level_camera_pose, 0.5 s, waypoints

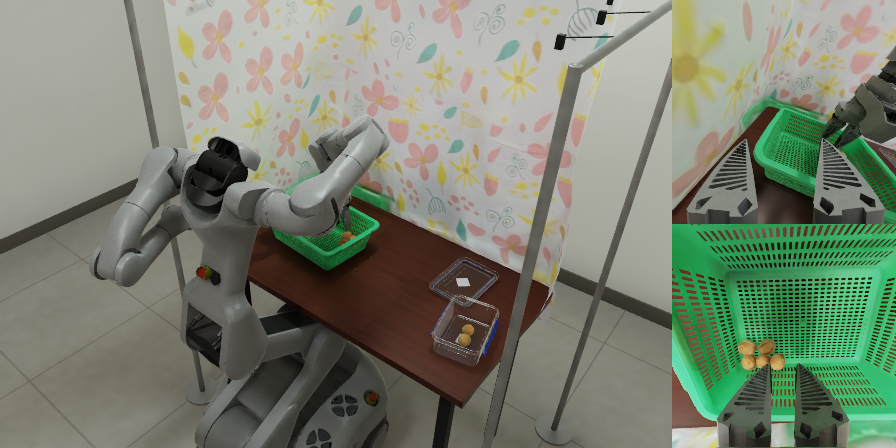R 21 1169 1705, 18 97 16, -68 0 73, 45. L -223 1088 1691, 59 38 71, 81 -30 -50, 119. Camera 1237, 0 56 83, 100 0 0
R505792676518597516432500573045 L444772673559538571581470450119

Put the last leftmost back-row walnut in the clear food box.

R507802679518597516432501573047
